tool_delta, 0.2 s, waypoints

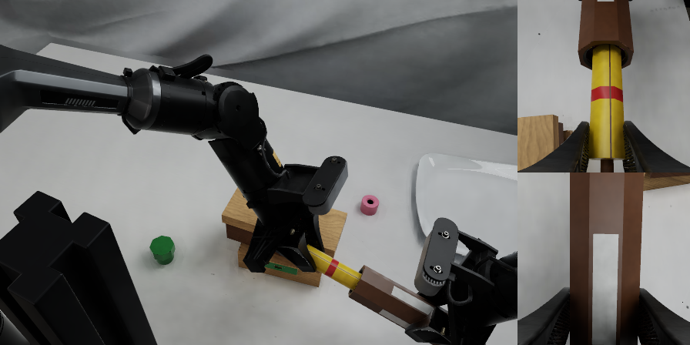R 199 501 248, -41 89 20, 45 1 89, 42. L 66 475 316, 48 84 -26, -46 -1 -89, 22. Camera 616, 0 72 70, 100 0 0

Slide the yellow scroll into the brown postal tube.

R500500500500500500489 L505500505500500500489
